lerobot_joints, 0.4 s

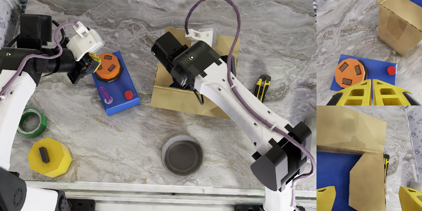R joints 41 115 113 -81 44 39, 378 -125 223, 53 -46 -71, -15 -88 46, 69. L joints -5 90 83 -51 33 42, 379 192 238, 41 -57 -71, -81 -58 -1, 0. Camera -3 -5 935, 35 3 -94, 4 -100 -2
{"right_j1.pos": 41.5, "right_j2.pos": 115.1, "right_j3.pos": 113.2, "right_j4.pos": -81.0, "right_j5.pos": 44.3, "right_j6.pos": 38.7, "right_grip.pos": 74, "left_j1.pos": -4.8, "left_j2.pos": 89.9, "left_j3.pos": 83.5, "left_j4.pos": -51.2, "left_j5.pos": 33.0, "left_j6.pos": 42.1, "left_grip.pos": 0}

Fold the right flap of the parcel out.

{"right_j1.pos": 41.5, "right_j2.pos": 115.5, "right_j3.pos": 113.1, "right_j4.pos": -83.2, "right_j5.pos": 45.2, "right_j6.pos": 39.4, "right_grip.pos": 74, "left_j1.pos": -4.8, "left_j2.pos": 89.9, "left_j3.pos": 83.5, "left_j4.pos": -51.2, "left_j5.pos": 33.0, "left_j6.pos": 42.1, "left_grip.pos": 0}
